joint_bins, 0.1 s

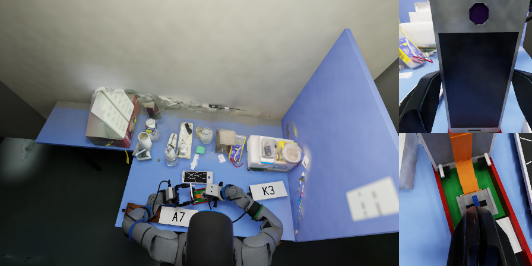R joints -38 -34 48 -12 17 39 41, 230 6 37, 6 68 -73, 100 -6 2, 0. L joints -29 61 -80 22 -75 -62 -55, 216 80 103, 22 -97 11, -97 -23 -1, 64. Camera 6 42 1026, 50 2 -87, 8 -100 2

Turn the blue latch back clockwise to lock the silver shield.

128 127 128 131 128 123 131 0 128 128 128 128 128 128 128 164
